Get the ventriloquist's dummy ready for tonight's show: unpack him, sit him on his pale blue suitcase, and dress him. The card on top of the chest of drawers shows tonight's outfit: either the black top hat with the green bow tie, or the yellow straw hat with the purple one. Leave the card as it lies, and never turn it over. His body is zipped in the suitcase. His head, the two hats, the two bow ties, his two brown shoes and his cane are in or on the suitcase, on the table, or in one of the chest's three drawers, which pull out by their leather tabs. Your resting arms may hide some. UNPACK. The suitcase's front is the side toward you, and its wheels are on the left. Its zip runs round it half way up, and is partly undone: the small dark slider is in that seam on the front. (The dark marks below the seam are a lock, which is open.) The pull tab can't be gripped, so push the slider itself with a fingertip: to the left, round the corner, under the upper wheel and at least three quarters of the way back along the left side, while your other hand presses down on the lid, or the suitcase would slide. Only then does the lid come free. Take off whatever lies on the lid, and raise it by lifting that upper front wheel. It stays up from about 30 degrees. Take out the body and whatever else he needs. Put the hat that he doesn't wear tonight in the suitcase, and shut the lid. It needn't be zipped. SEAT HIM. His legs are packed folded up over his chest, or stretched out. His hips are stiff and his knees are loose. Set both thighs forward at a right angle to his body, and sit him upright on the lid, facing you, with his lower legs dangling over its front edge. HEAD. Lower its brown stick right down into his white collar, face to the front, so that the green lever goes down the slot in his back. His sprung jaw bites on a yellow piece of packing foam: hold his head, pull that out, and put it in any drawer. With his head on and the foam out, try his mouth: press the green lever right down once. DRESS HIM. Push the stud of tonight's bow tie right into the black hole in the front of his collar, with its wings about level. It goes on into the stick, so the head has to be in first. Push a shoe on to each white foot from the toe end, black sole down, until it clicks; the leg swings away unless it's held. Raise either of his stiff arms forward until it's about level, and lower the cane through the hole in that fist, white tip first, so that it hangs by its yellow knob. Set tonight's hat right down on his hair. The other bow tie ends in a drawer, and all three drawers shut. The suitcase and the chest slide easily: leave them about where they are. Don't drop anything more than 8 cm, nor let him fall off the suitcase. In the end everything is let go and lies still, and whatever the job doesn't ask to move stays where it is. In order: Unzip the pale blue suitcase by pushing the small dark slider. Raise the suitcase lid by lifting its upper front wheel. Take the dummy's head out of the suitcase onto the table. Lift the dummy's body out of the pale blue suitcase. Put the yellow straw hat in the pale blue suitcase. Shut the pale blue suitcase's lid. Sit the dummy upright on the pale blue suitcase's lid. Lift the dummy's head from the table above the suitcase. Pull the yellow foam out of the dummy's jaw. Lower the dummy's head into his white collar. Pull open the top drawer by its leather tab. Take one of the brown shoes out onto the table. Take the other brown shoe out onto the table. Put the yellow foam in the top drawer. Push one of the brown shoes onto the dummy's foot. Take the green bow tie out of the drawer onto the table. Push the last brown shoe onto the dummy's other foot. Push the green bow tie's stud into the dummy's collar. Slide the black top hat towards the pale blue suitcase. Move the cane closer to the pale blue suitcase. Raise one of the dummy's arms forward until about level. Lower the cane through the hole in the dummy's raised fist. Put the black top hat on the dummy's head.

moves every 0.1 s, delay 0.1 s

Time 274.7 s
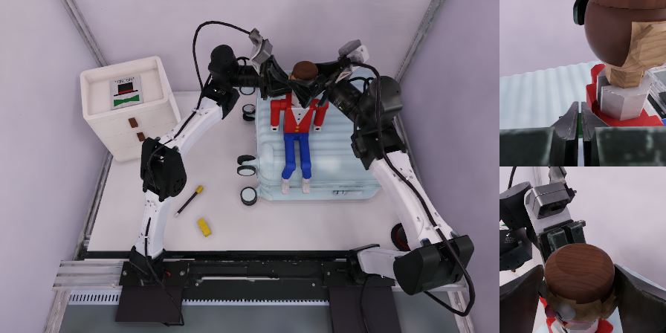C559 R523627390433479571573498568068 L527648398597487481481503402000

R499503501 L502522507497497501500
R499503501 L502524507497497501500
R500503501 L502520506498497501500
R499503501 L502520506497497501500
